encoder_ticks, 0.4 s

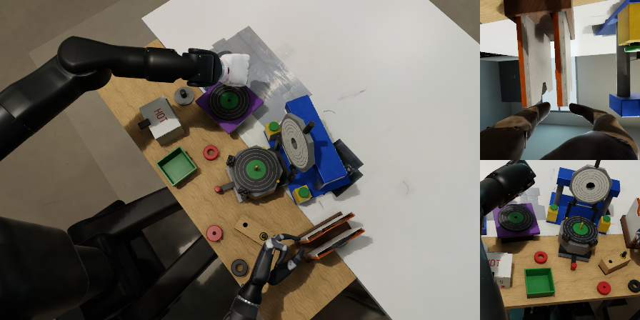R joints -25 -45 33 -9 -128 -3 -1, 520 -240 129, 94 -16 -29, 18 98 5, 18, tips -19 86 180, -20 125 190, -27 87 128, -44 92 126, -64 97 121. L joints -82 31 -81 41 32 -1 -48, 606 232 102, -9 53 -84, 85 -39 -34, 44, tips -2 96 165, -4 162 169, 13 111 115, 30 104 112, 46 110 111. Camera 399 -187 917, 13 24 -96, 85 -52 -1
1767,1533,2425,1951,586,2009,2034,18,-19,86,180,-20,125,190,-27,87,128,-44,92,126,-64,97,121,1113,2396,1125,2512,2410,2038,1503,44,-2,96,165,-4,162,169,13,111,115,30,104,112,46,110,111

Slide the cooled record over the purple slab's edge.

1767,1533,2425,1951,586,2009,2034,24,-19,87,180,-20,125,190,-27,87,128,-44,92,126,-64,97,121,1112,2352,1109,2578,2432,2016,1534,50,-2,96,165,-4,161,169,13,111,115,30,104,112,46,110,111
